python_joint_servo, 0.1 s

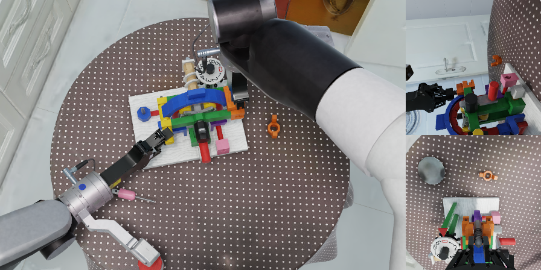R joints 109 2 -133 -56 -130 -24 -68, 513 -38 171, 1 -3 -100, -97 -25 0, 14. L joints -35 58 81 -101 41 10 22, 435 82 122, 70 -70 -13, -3 15 -99, 16. Camera 123 -6 1075, 32 2 -95, 6 -100 0
right.servo_j([1.907, 0.027, -2.325, -0.972, -2.274, -0.424, -1.186])
right.gripper.move(0.014)
left.servo_j([-0.610, 1.005, 1.416, -1.771, 0.710, 0.169, 0.388])
left.gripper.move(0.016)

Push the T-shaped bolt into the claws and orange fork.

right.servo_j([1.904, 0.013, -2.330, -0.965, -2.277, -0.434, -1.191])
right.gripper.move(0.011)
left.servo_j([-0.610, 1.003, 1.417, -1.774, 0.711, 0.172, 0.384])
left.gripper.move(0.000)
